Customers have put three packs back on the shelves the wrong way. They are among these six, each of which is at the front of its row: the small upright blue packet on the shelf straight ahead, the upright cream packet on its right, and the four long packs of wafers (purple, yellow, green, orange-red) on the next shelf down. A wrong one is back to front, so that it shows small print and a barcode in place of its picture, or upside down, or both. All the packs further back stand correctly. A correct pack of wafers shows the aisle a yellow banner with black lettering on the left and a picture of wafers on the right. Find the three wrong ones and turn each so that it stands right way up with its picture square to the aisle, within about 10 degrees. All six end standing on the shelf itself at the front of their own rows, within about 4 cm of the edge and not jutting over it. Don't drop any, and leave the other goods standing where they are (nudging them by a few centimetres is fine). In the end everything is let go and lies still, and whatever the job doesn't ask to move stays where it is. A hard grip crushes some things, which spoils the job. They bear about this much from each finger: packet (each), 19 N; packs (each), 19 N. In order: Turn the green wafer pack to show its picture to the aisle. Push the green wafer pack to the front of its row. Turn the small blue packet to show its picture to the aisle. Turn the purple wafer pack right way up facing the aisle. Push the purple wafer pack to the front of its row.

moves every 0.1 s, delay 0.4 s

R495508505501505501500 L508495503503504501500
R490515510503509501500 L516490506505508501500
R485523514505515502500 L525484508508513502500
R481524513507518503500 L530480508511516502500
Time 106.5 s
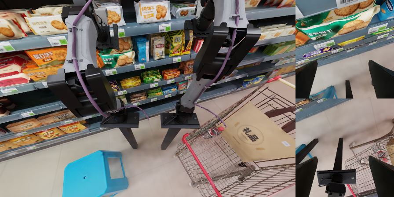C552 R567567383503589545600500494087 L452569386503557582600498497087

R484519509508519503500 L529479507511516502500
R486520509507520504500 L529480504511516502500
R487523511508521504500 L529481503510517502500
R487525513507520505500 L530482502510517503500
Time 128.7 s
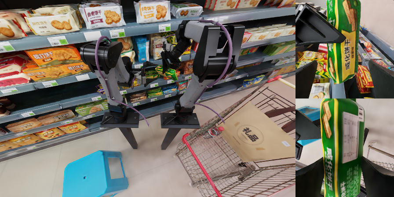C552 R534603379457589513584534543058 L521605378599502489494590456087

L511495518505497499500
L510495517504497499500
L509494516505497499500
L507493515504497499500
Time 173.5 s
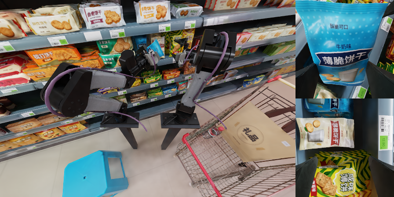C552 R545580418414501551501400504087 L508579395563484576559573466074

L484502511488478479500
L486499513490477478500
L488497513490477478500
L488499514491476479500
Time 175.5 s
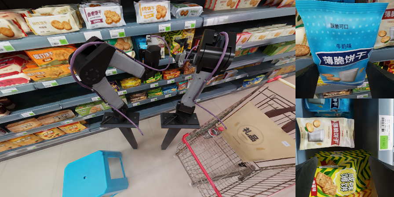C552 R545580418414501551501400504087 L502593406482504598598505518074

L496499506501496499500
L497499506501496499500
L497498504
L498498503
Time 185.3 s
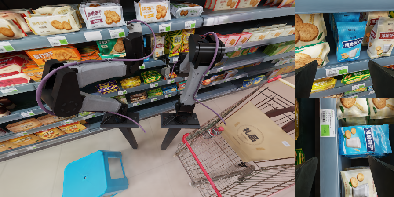C552 R515605408404506526499402520087 L490576401500503600600490500086

R471530489493496497500 L506480489496514488500
R464536485490494496500 L502473485496515486500
R474530489490496497500 L506475489499513487500
R474528491491497496500 L508475487498513488500
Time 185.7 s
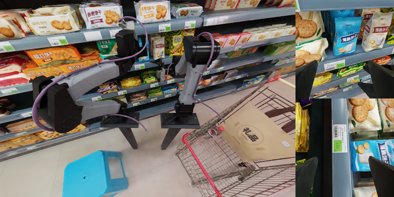C552 R506611404402509520496403523087 L488574397512507599598483490086

R471529490491498496500 L507478484494513489500
R464533488490497495500 L503470480494512488500
R473529491490498495500 L505472485497510489500
R473528494491499495500 L509484493499508492500
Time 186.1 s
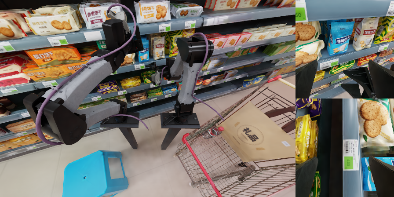C552 R496617401402513514491404528087 L486565391522508597594473481086

R469526495492499495500 L510499500497506495500
R461529494492499494500 L507508504496504497500
R471522498494500495500 L505508505496502497500
R471521501494502495500 L504507505496501498500
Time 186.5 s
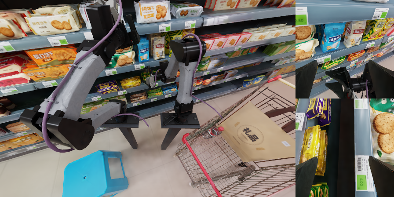C552 R487624396402518509486407533087 L485554385530507595590465474086

R467522501494502495500 L503507506496501498500
R459526498493502494500 L503506505497501498500
R470523499494502495500 L502504503
R470522501495504496500
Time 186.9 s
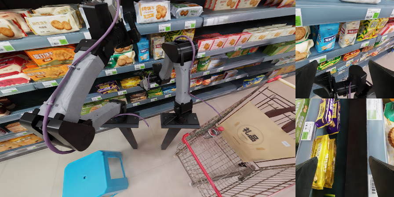C552 R477629394403523506481409537087 L486554384532507594589463472086

R466522502495505496500
R458526499493504495500
R469522500494504495500
R470522502494506495500
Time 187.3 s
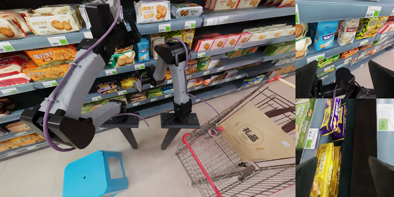C552 R466634393404527506477411539087 L487556385534510594588461472086

R467524501494507495500
R459528499493507495500
R470526498493506495500
R471525500493508496500
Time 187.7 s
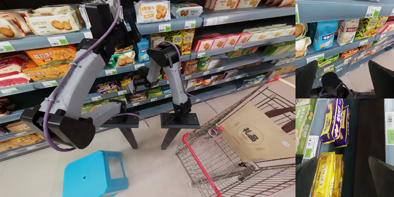C552 R455638392405530507475413542087 L487556385534510594588461473086

R467525501494510496500
R459528499493510496500 L500502501
R469525498494508496500 L500502500
R472526500494510496500 L500502500
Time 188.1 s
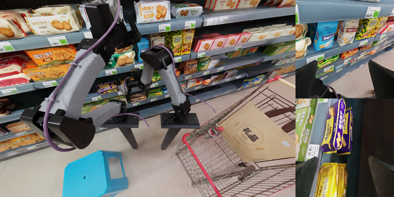C552 R444642392406534511475415546087 L487555385534509594588461472086

R473526502494511496500 L500502500
R471527500494511497500 L500502500
R474526498494510497500 L499502500
R480524499495509497500 L500502500
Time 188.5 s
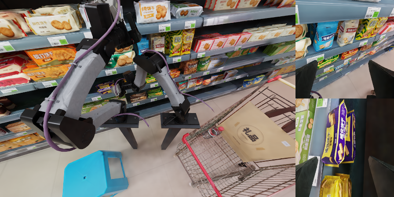C552 R433646391408536516476417550087 L487555385534509594588461472086

R484522500496507497500 L500502500
R486520500496506498500 L500502500
R488520498496505498500 L500502500
R489520497496505498500
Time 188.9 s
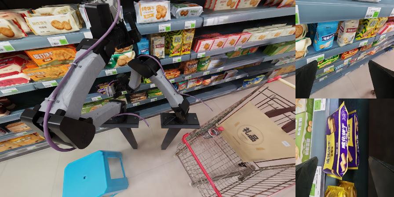C552 R424650391411538523479419555087 L486555385533509594588461473086

R489520495496504498500
R489520496497504498500
R489520496497503498500
R492519496497502498500
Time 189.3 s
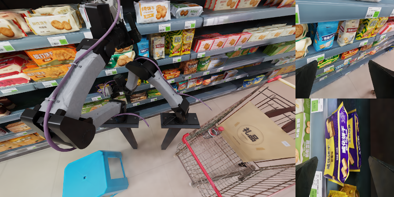C552 R421652392412539528482420557087 L486556385533509594588461473086

R495518496497501498500
R496517496498501498500
R496517496498500498500
R496517495498500498500
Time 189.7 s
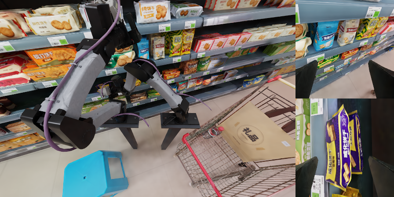C552 R419653392413539530484420558087 L486556385533509594588461473086

R496516495498500498500
R498514495498500498500
R498508497
R498501500
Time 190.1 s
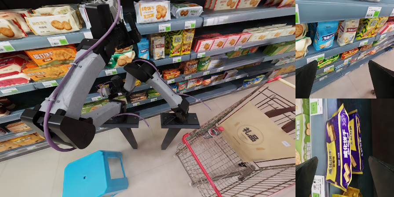C552 R418653392413539530484420558087 L487556385533509594588461473086

hold
hold
hold
hold
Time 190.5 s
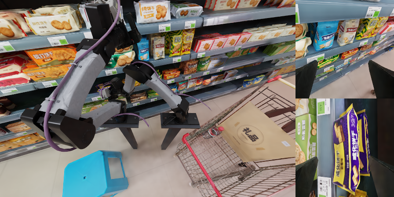C552 R418657391414542530483422560087 L487556385533509594588461473086

R497506511504500502500
R495511520508500503500
R497512520508500503500
R500513520506500500500
R500508522504500500500
R499503524503500501500
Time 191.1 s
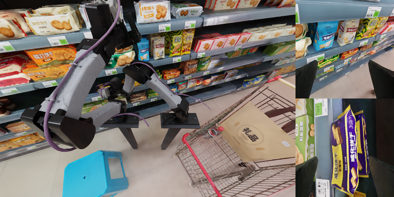C552 R415658392413538530485420558087 L487556385533509594588461473086

R501503517
R502506512
R501507509
R500507510
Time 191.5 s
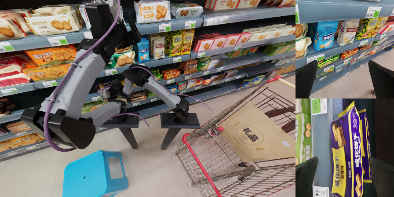C552 R414662397413537533486418555087 L487556385533509594588461473086

R501507511501498499500
R502507511
R501506510501498498500
R502506509501497498500
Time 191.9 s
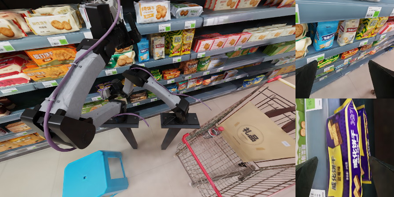C552 R413664399413537533486418555087 L487556385533509594588461473086

R502503507
R503501506
R503501505
R503501505
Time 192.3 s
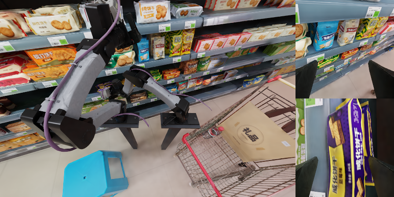C552 R413666401414539533484418555087 L487556385533509594588461473086

R503501505
R503501505
R503501504
R502501502
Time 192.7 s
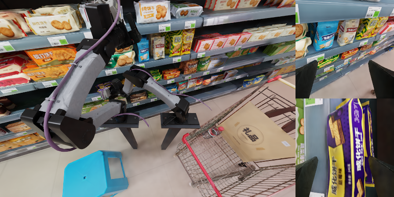C552 R413666401413538532484418555087 L487556385533509594588461473086

hold
hold
hold
hold
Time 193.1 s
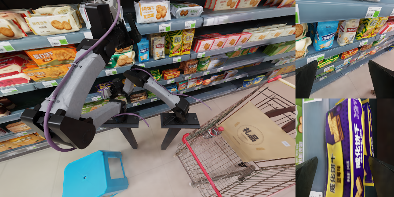C552 R414666403413538532483418554087 L487556385533509594588461473086

hold
R500500500500501500494
R500501501500501500494
R500501501500501500489
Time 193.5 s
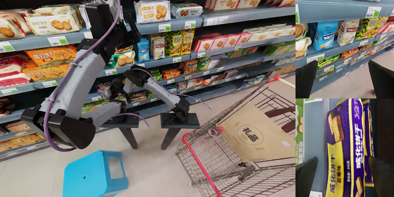C552 R414667403413538531483417554087 L487556385533509594588461473086

R500501501500501500489
R499499502500501501489
R499497503500502501489
R499497503500502501489
R500498503501501500489
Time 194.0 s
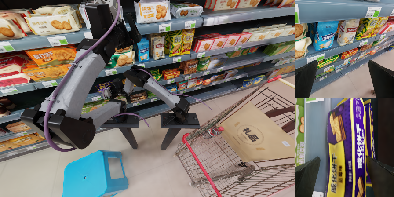C552 R414668402413539530482418554074 L487556385533509594588461473086

R501498503501502500489
R501499504501502500489
R501499504501502499489
R502500504502502499489
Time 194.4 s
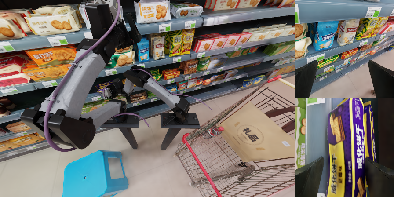C552 R413667402412538529483418555064 L487556385533509594588461473086

R502499504502502499489
R502500505502502499489
R502500505501503499494
R502500505501503499494
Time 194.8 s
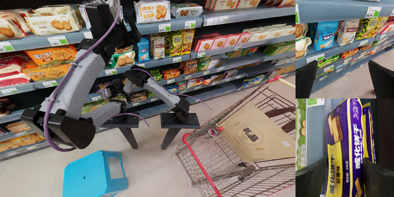C552 R413667402412538528483418555057 L487556385533509594588461473086

R502500505502503499494
R502500505502503499504
R502500505502503499500
R502500505502503499500
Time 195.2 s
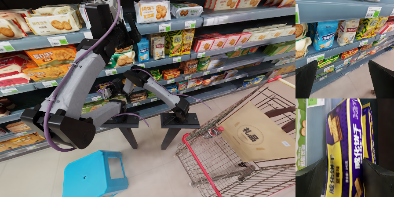C552 R413667402412538528483418555056 L487556385533509594588461473086

R502500505502503499500
R502500505502503499500
R502500505501503499500
R502500505502503499500
R502500505502503499500
R502500505502503499500
R502500505502503499500
R502500505502503499500
R502500505502503499500
R502497504502503499500
R503494503502503499500
R503492503501503499500
R504490503502503499500
R504490504502503499500
R504490504502503499500
R504490504502503499500
R504490504502503499500
R504490504502503499500
R504490504501503499500
R502491503
R501492503
R499493502
R498493501
R497494500
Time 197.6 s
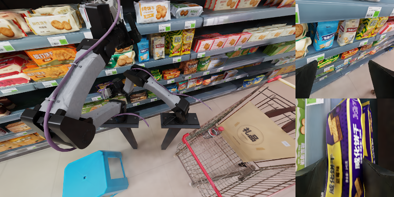C552 R414666402413539530483419555056 L487556385533509594588461473086

R497494501
R498494501
R497494500
R497494499
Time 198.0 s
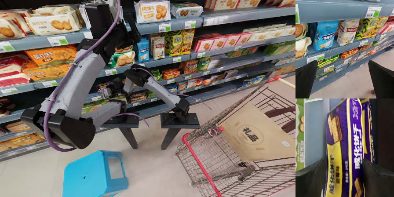C552 R415666402414539531483418555056 L487556385533509594588461473086

R497495500
R498495500
R497495500
R497495499
R498495500
R498496500
R498498500
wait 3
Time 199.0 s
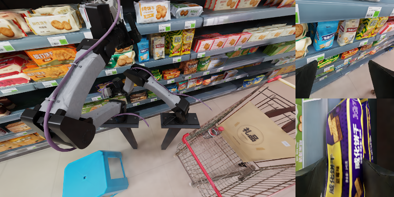C552 R414665403414539532483418555056 L487556385533509594588461473086

R502497486 L494498508498500502500
R506494473 L489496516496501504500
R508489462496498502500 L497495504497502502500
R504486455492498503500 L510489487501505499500
R503485454490498504500 L515487474504505497500
R502482458484497505500 L511485480505503497500
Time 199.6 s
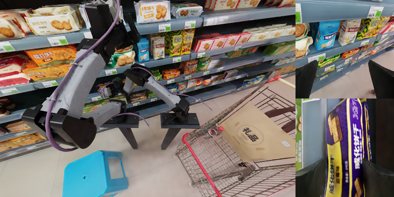C552 R416664401413539532484418554056 L484558388531514594589461477086

R502482463479496506500 L505492491503501497500
R503480467475496507500
R505479468472495506500 L500502501
R510479469470495505500 L500502501
